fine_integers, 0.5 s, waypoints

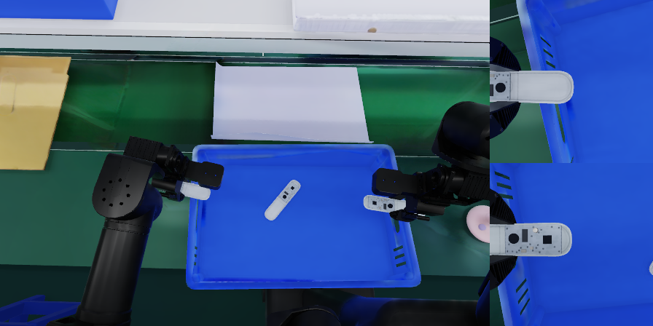R 279 -33 175, 0 -1 -100, 99 -14 1, 33. L 316 511 153, -1 0 -100, -98 19 1, 33. Camera 132 339 869, 34 1 -94, 3 -100 0
27881,-3286,17463,23609,20562,-47,3314,31590,51136,15266,19970,-24207,-72,3333

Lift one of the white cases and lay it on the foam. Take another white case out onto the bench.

27074,-6817,19933,20347,23938,-60,2254,35226,59335,8397,20510,-23786,-9,2280
